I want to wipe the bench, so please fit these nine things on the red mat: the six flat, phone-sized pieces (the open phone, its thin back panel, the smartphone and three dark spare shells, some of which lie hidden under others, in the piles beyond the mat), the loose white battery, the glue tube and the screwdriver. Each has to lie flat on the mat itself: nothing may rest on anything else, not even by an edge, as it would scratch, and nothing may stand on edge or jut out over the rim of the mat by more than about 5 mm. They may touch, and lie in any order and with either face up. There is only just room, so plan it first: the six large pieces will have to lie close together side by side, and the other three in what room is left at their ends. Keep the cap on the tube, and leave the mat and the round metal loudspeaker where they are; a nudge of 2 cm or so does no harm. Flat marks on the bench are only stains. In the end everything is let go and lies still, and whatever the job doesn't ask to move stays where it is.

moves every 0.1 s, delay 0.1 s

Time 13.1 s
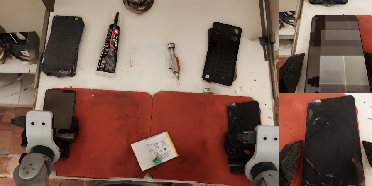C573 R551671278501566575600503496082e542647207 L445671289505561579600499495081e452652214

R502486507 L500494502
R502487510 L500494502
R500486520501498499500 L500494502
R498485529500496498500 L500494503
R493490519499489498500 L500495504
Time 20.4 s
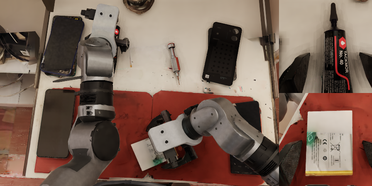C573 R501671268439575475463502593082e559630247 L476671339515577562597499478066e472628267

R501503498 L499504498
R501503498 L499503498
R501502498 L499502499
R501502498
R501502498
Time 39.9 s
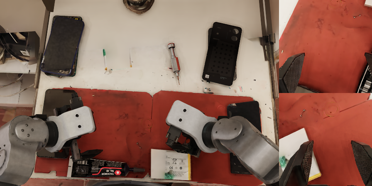C573 R509664279447582522550509586050e561630244 L469663281563575520533499405081e422638235

R506496529497520495500e490493523 L480496538502478499500
R504495527496519496500 L479496539502478499500
R500495524496518498500 L479496538502478500500
R499495524496518498500 L478496538502478499500
R500494526496519498500 L478495538502478500500
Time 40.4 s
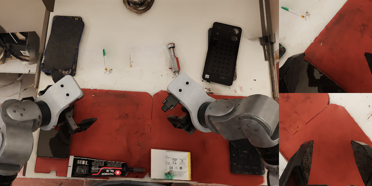C573 R512664290461586533572506570050e556629252 L463662295556574538558498418081e425639241

R500494527496519498500 L478495538502478500500
R500494528497519498500e496478517 L478496537502477500500
R499493528497519498500e495478517 L478496537502477499500
R500493529497520498500 L477496537502478499500
R498494528497520499500 L477495538502478500500
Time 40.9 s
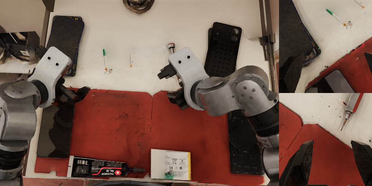C573 R514663302476590538588504547050e552624260 L456661311541573554581498441081e431640249

R501492529498520498500 L478495537502478500500
R504490522500514498500 L484496525502485500500
R504491520500513499500 L485496522502487500500
R502492519500511499500 L486495523502488501500
R499492521501511499500 L489493525503488500500
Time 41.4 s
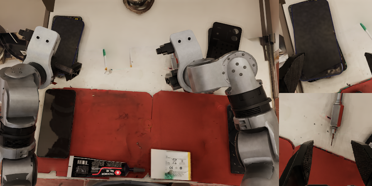C573 R514663310487592537596502526050e542625265 L449662322527573563593497464081e437639256

R500493516501508499500 L491494518503491501500
R499497513501506500500 L494498514503495501500
R498498512502504500500 L496499513503497501500
R498499512502503500500 L498500513503498501500
R497498511502502500500 L499498512503498501500
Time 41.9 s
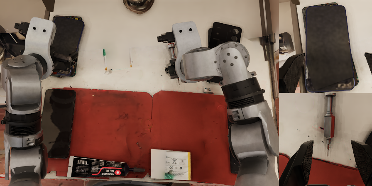C573 R515665315494593536599501515050e539623267 L446664328519574565597497475081e441638260

R497497510502502500500 L499497511504499501500
R497496509503502501500 L500496511504499501500
R497495510503501501500 L500495511504500501500
R496495510503501501500 L500496510
R497495509 L501494510503500501500
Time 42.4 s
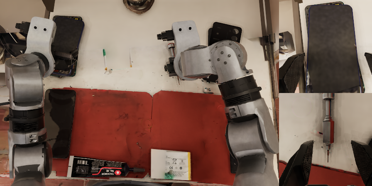C573 R515666317495593536599500513050e538622268 L445666330517573566597497478081e443639260

R496493508 L502493508503500501500
R496492507503500501500 L503492507503501500500
R496491506503500501500 L502491506504501501500
R496491506503500501500 L503491506504501501500
R496491506 L503490507504501501500
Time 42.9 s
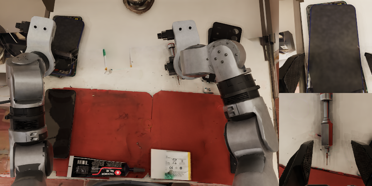C573 R515667317496593536599500512050e538622268 L444667331516573566598497479081e443638261

R497492505 L502493505
R498495503 L501495503
R499498501 L500498501
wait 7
Le486495498
Le473488495
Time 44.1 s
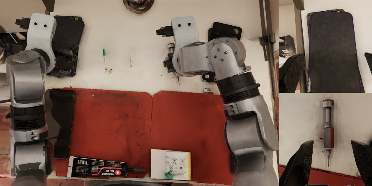C573 R514665319495592538599501512050e537621269 L444665332515571568598500479081e442637261

L505501499e465482493
L510506497498502496500e467478493
L504506496497500497500e468473494
L497503497e469466496
L491502498499496501500e475467497
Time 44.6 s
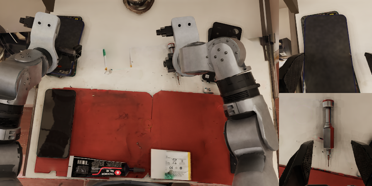C573 R514665319495592538599500512050e537621269 L448664333520571568596498474081e431631260

L485505496498494501500
L483506495498493500500
L482500499499493501500
L485498500500494501500
L491500499499496501500
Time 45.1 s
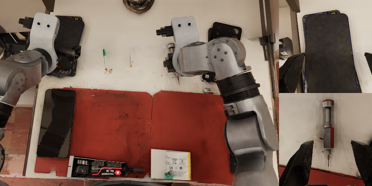C573 R514665319495592538599500512050e537621269 L445665332516572568597500477081e426624260

L498499500
hold
hold
hold
hold
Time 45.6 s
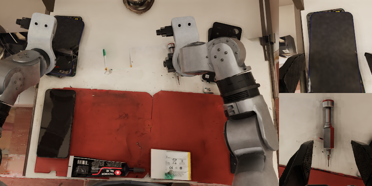C573 R514665319495592538599500512050e537621269 L445665332516572568598499478081e425623260

hold
R499504501 L498502501
R498507501 L497504501
R499511502 L498506502501499501500
R500512501 L499508502
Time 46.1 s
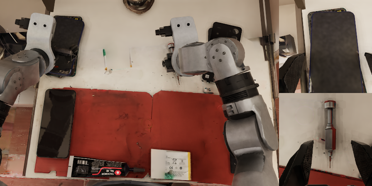C573 R513666319494592539599502512050e537621269 L444666332516572568598499479081e426623260

R501513501 L500510502
R501511501 L499511500
R502511500 L500510500
R502508500 L500508499
R502508500 L501508499
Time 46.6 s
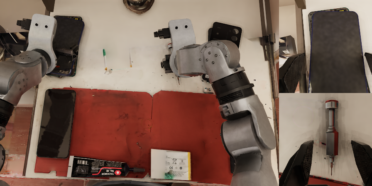C573 R513670320494592539599501512050e536621269 L444668334515571569598500480081e426624260

R502509500 L501508499
R502507500 L501508499
R502506500 L500508499
R502506500 L501508499
R502505500 L501506499
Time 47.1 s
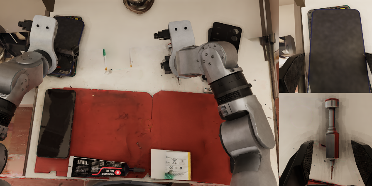C573 R513671320494592539599501512050e536621269 L444669334515571569598499480081e427625260

R502504499 L501505498
R501502499 L501504498
R501502499 L501504498
R501502499 L501504498
R501502499 L501503499
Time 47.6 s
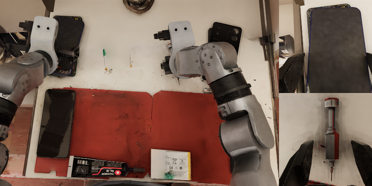C573 R513672320494592539599501512050e536622269 L444670334515571569598500480081e427625260

R501502499
R501502499
R501502499
hold
hold
